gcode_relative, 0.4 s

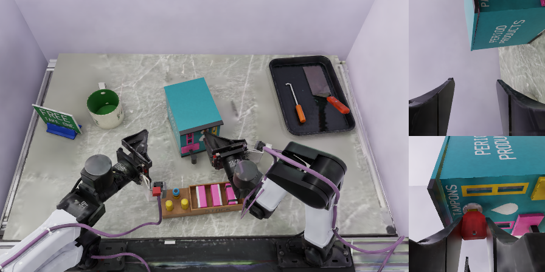R 306 -23 133, 95 30 -4, -4 0 -100, 28. L 264 151 187, 71 -66 -22, -21 9 -97, 50. Camera -174 22 975, 50 -3 -87, -2 -100 3

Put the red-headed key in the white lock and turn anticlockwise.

T1 G91 G1 X6.5 Y3.1 Z-0.1 A0.0 B0.0 C0.0 S0.0
T2 G91 G1 X0.0 Y0.0 Z0.0 A0.0 B0.0 C0.0 S49.5
